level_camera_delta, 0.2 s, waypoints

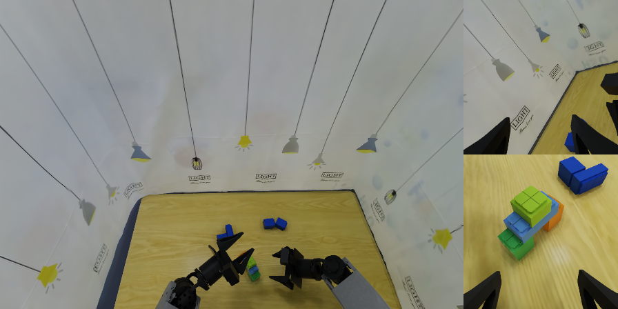R 154 860 212, -76 62 20, 27 1 96, 69. L 44 677 230, 79 -6 61, 53 57 -63, 54. Base. Camera 931, 1 77 64, 100 -1 0

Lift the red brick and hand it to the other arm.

R610500510488530470501 L500500500500500499501 B500500500
